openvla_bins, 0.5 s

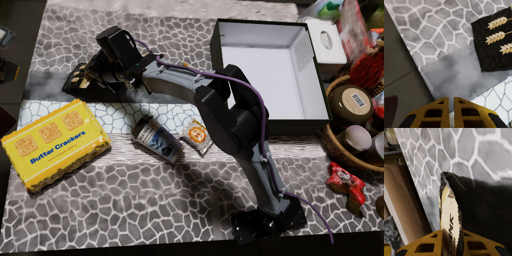R -278 -155 755, -77 -9 63, 47 59 66, 8. L -444 -148 673, 24 -15 96, 88 45 -15, 0. Camera 730, 13 -37 -92

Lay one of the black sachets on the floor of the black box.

129 130 128 126 132 127 7 128 126 133 127 127 127 0
